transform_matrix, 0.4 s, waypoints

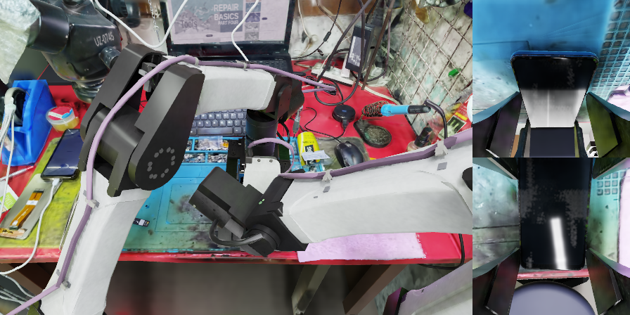R 205 -36 20, 63 -5 -78, -7 -100 1, 75. L 296 -44 19, -1 1 -100, -7 -100 -1, 75. Camera -80 2 558, 67 -1 -75, -1 -100 0
right matrix: 0.778 -0.067 0.625 0.205 -0.049 -0.998 -0.047 -0.036 0.627 0.006 -0.779 0.020; gripper: 0.075
left matrix: 0.997 -0.070 -0.011 0.296 -0.070 -0.998 0.009 -0.044 -0.012 -0.008 -1.000 0.019; gripper: 0.075

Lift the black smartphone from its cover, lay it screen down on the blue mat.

right matrix: 0.780 -0.069 0.622 0.205 -0.047 -0.998 -0.051 -0.035 0.624 0.010 -0.782 0.016; gripper: 0.035
left matrix: 0.997 -0.070 0.035 0.296 -0.070 -0.998 0.000 -0.044 0.035 -0.002 -0.999 0.032; gripper: 0.056
